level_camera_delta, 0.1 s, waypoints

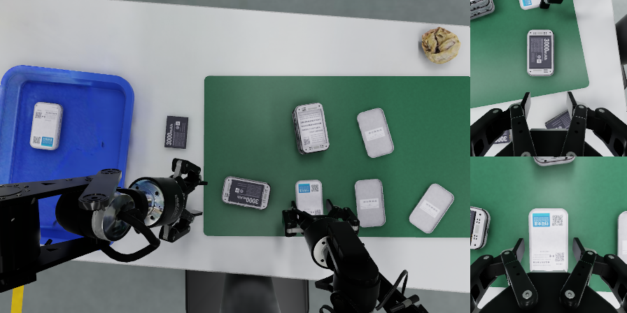R 159 682 -98, -1 94 34, 100 0 4, 74. L -76 604 -74, 36 93 -7, -18 0 -98, 56. Camera 695, -1 100 1, 100 1 0

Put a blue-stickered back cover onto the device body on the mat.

R500500500500500500498 L500499500501498500500
